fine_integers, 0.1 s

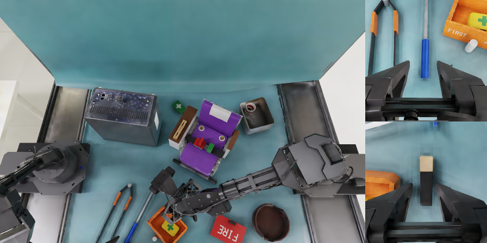R -112 37 21, 15 22 -96, 77 -64 -2, 32. L -247 208 55, 72 -34 -61, -43 -90 0, 38. Camera -189 14 860, 42 1 -91, 1 -100 0
-11176,3736,2061,-27045,-12679,-3543,3177,-24745,20841,5531,25952,-5829,12777,3841

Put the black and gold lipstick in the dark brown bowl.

-11189,3522,1841,-27081,-12683,-3628,368,-24731,20820,5520,25952,-5830,12776,3956
